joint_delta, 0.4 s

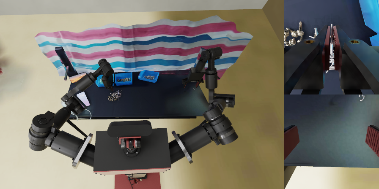R joints -69 60 125 -111 45 143 16, 439 -434 143, -1 0 -100, 1 -100 0, 86. L joints 28 88 -61 -69 -41 108 -127, 496 181 41, 1 0 -100, 93 -38 1, 4. Camera -195 -32 1288, 45 -3 -89, -4 -100 1

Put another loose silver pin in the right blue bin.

L433535579514527458608496
